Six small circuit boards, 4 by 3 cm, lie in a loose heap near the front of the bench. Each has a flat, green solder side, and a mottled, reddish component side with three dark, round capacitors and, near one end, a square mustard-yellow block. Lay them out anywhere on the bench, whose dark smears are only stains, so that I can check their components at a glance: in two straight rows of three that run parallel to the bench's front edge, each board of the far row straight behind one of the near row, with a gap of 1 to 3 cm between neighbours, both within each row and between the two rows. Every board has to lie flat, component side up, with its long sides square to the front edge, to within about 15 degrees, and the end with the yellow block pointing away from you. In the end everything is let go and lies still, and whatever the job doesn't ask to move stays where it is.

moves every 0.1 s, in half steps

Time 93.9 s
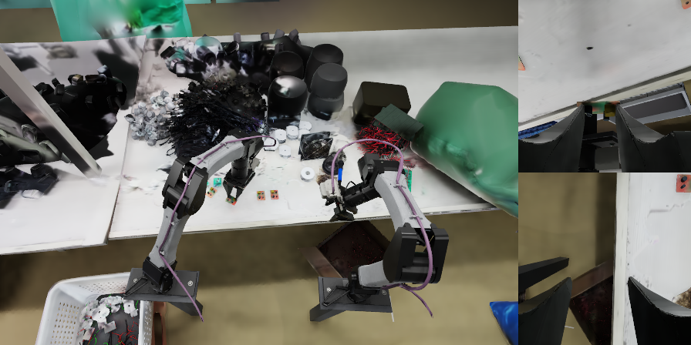C558 R559713347430571493487498599054 L481735372493599485589499454029

L511488489500436500490
L509496487498434500490
L509500487496434500490
L511498491498434500490
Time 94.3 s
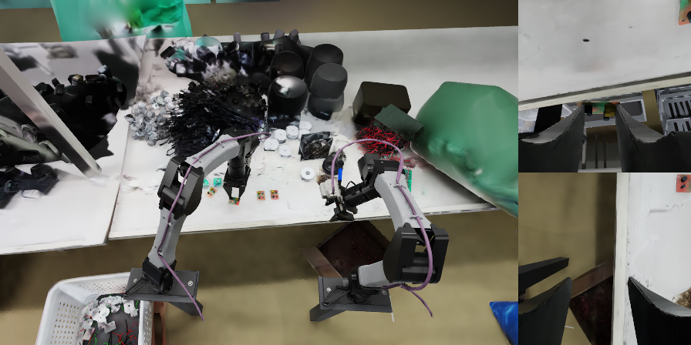C558 R559713347430571493487498599054 L483733370499599484599498486029

L511498493498436500490
L510498495498436502490
L510500497496436502490
L510502497496434502490
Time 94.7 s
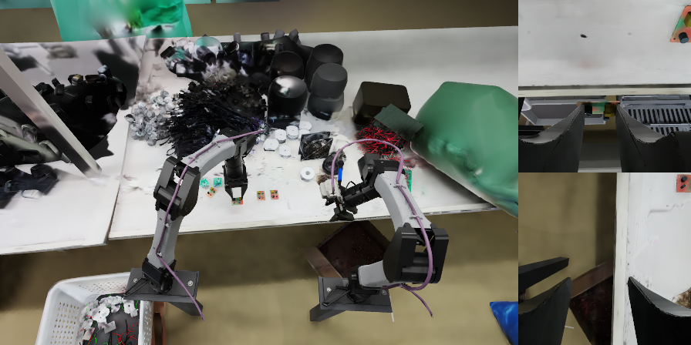C558 R559713347430571493487498599054 L485733370504599485599498515029

L510504499496434500490
L508504501496434500490
L508504503496436500490
L509504505496436502490
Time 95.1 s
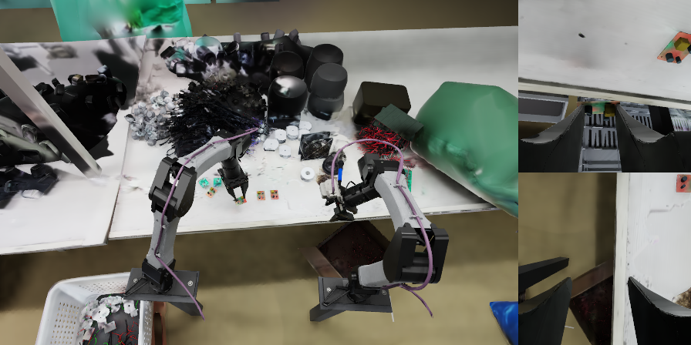C558 R559713347430571493487498599054 L487734371509599487590497543029

L509506505496436502490
L509506507496434502490
L507508509494434501490
L505510512494434501490
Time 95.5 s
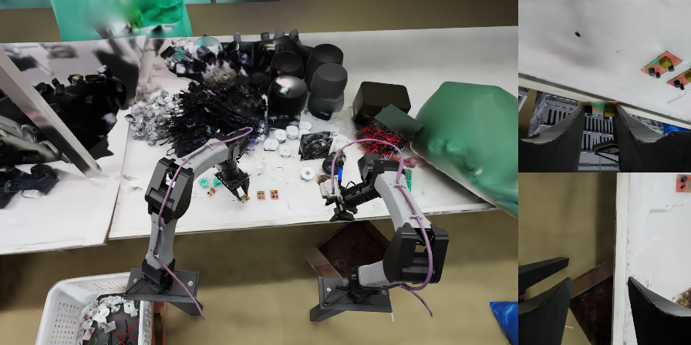C558 R559713347430571493487498599054 L489735373514599490574497567029

L505512514494434501490
L505512514494434503490
L505512514494434503490
L504514516494434503490
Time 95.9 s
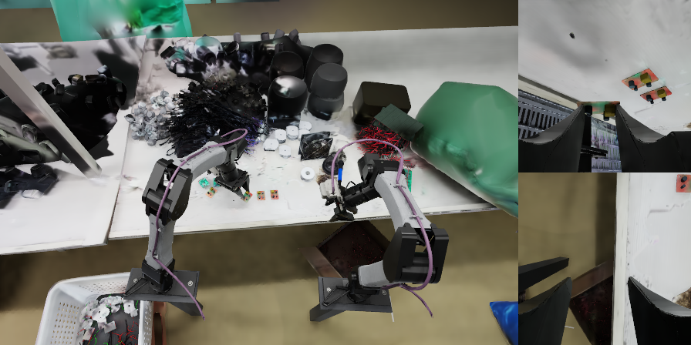C558 R559713347430571493487498599054 L490736376516598493554497584029

L504516518494434501490
L504516520494434501490
L502516518494436503490
L500516516494438503490
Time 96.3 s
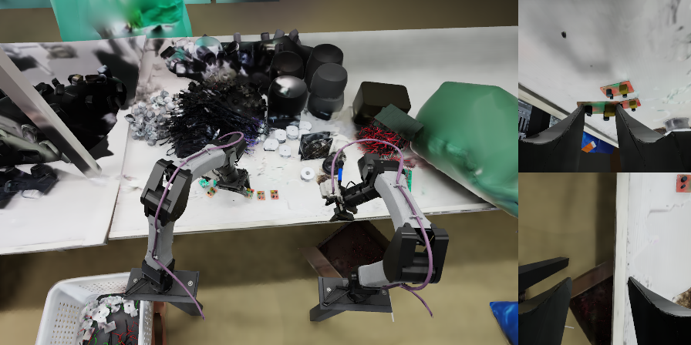C558 R559713347430571493487498599054 L492739379519598498524497597029

L497526508494454503490
L494532503496468504490
L492536497497480506490
L489534495497486506490
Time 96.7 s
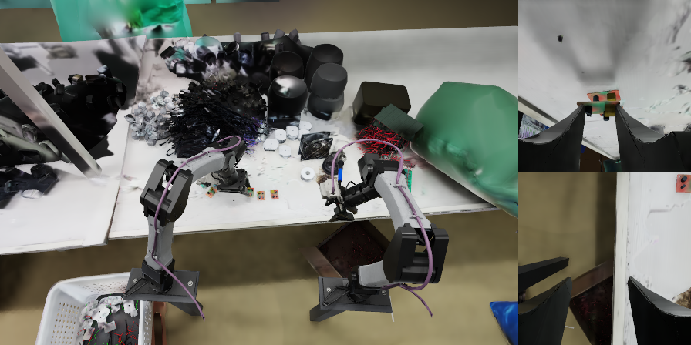C558 R559713347430571493487498599054 L492741381520598501510497599029

L489528495497490506490
L489530495497492506490
L491534495497494506490
L489538491495494509490
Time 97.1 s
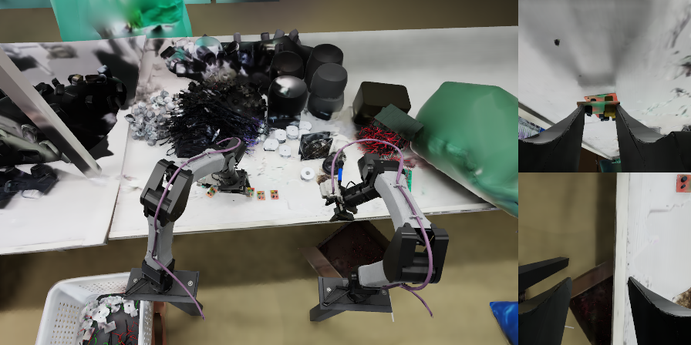C558 R559713347430571493487498599054 L493742382521598502508496600029

L489542491495496509490
L489542491495496509490
L489540489493496509490
L487540487493496509490
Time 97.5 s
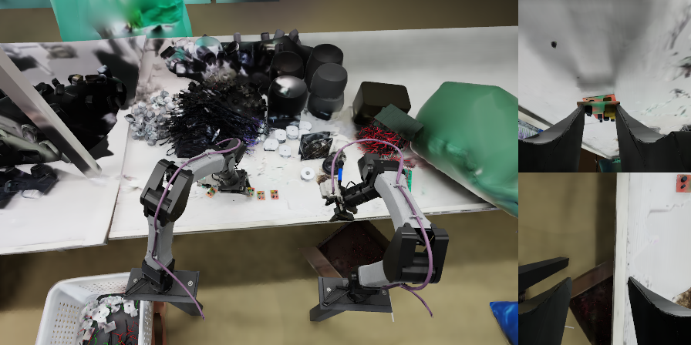C558 R559713347430571493487498599054 L493743382522598503508496600029

L487538487493496509490
L487538487493496511490
L487536489493496511490
L489532491493496509490
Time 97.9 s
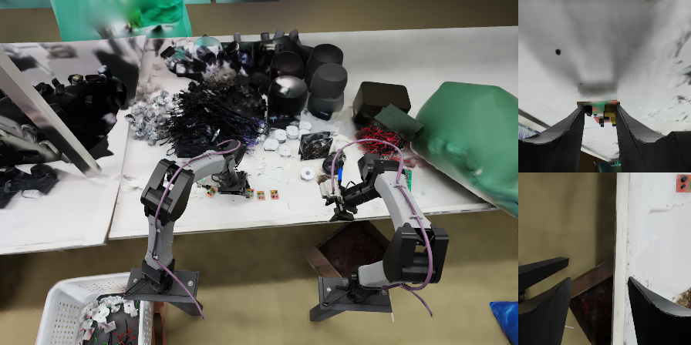C558 R559713347430571493487498599054 L492745381520598501507497600029

L491526493495498507490
L496514496
L500504498
hold
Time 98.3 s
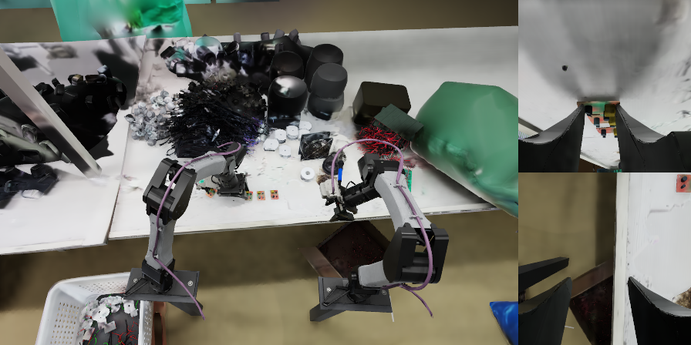C558 R559713347430571493487498599054 L491748381518598500506499600029

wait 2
L502504496
L500510496498502504490
L500510496
L500508500
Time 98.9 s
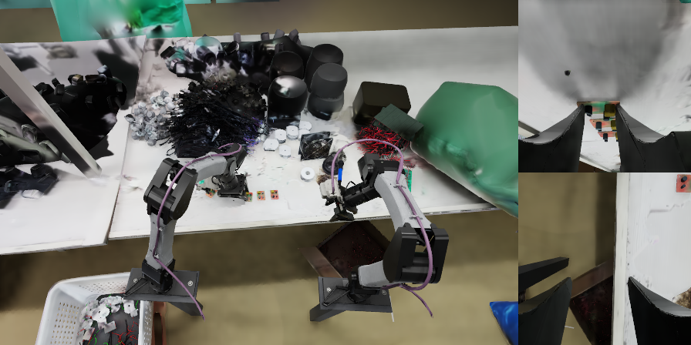C558 R559713347430571493487498599054 L491749380517599499506500600029

L502504502500502500518
L502504502500502500518
L500502500500502500513
hold
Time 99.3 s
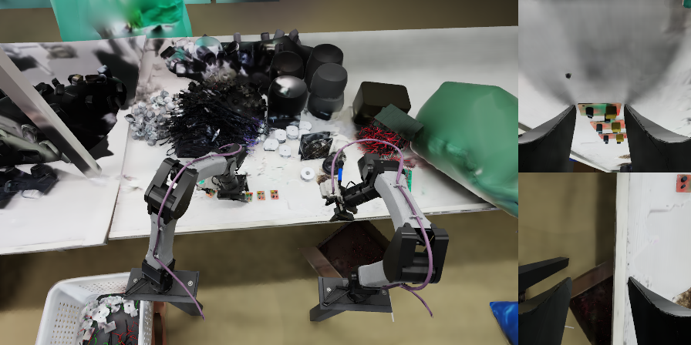C558 R559713347430571493487498599054 L491749380516599499506500600046

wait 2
L507478513506500497500
L514456525510500495500
L510436525510500497500
L509418527510500497500
L483426532508496501500
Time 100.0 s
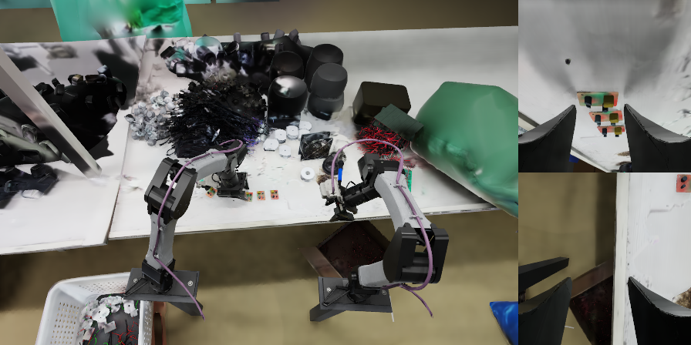C558 R559713347430571493487498599054 L491746380515599497506502600046

L460436540508492503500
L436442546509492505507
L419444556509490507507
L425446555511494507500
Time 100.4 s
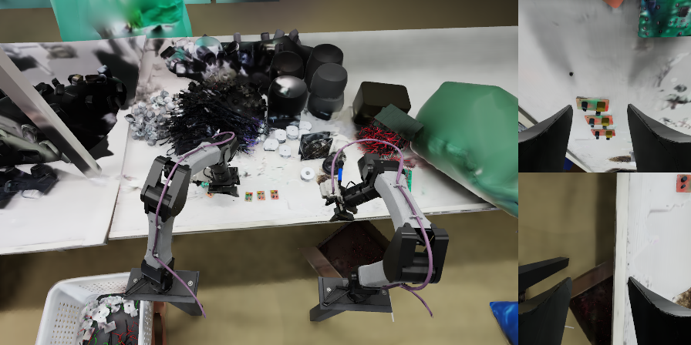C558 R559713347430571493487498599054 L481742384509599494501506600053

L429448555511496507500
L425452552509496507500
L428458549509496507500
L434466545507496507500
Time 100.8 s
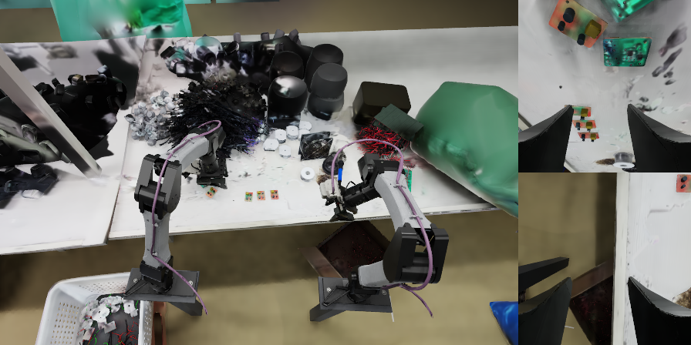C558 R559713347430571493487498599054 L470738389504600495497505600053

L444470540507496507500
L451476537505496508500
L467482529505498506500
L478496522504498504500
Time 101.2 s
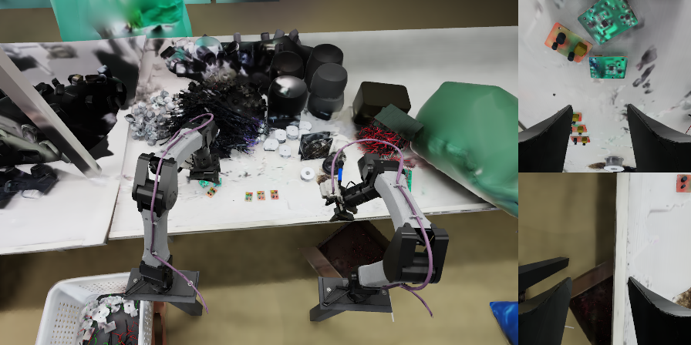C558 R559713347430571493487498599054 L464736393501600495495505600053

L486506517
L485510515
L485512511
L484514506
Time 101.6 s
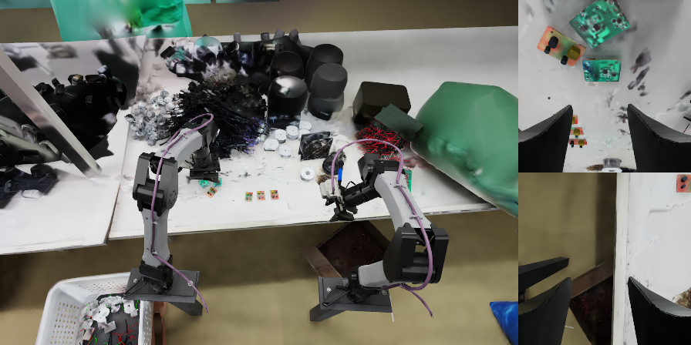C558 R559713347430571493487498599054 L463737394501600497495503600053

L486520501
L486522499
L486522499
L486514499
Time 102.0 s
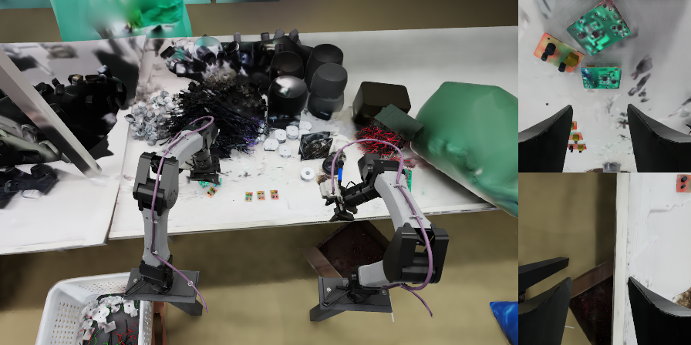C558 R559713347430571493487498599054 L463740394501600497495503600053

L486510499
L486506501
L486504501
L486504501
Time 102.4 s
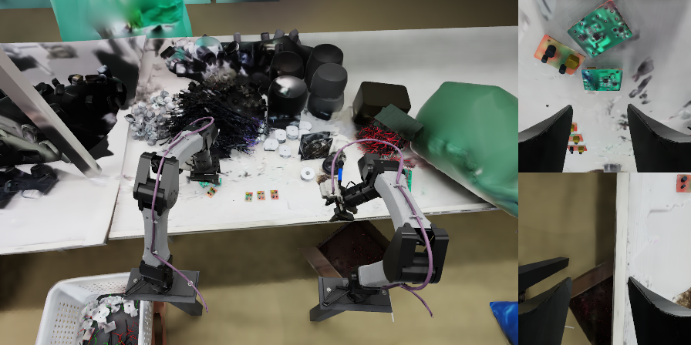C558 R559713347430571493487498599054 L463740394501600497495504600053

L486504501
L488504501
L494502501
hold
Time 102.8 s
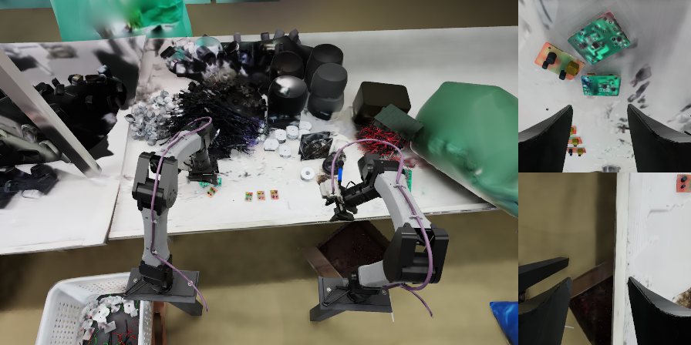C558 R559713347430571493487498599054 L461741394500600496494504600053

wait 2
L498512498500500502500
L496522498
L493526495502500502500
L495524494
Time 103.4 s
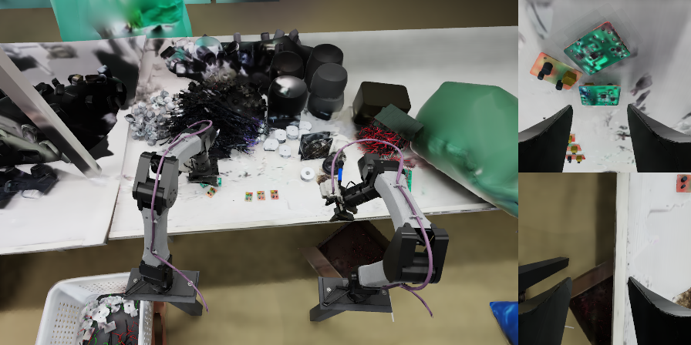C558 R559713347430571493487498599054 L461744394500600498495502600053

L495518494
L498510500
L500508502
L500510502
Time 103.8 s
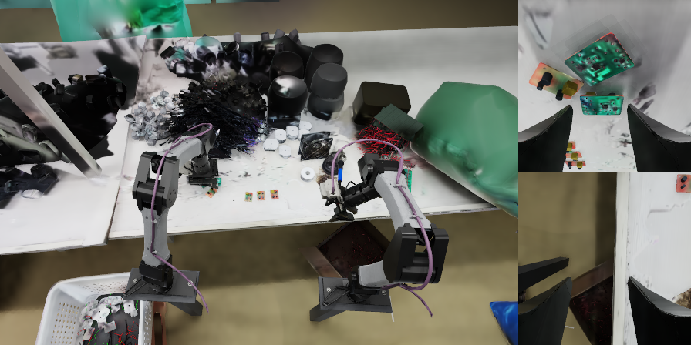C558 R559713347430571493487498599054 L461746394500600498495502600053

L500512502
L500510502
L500508500
hold
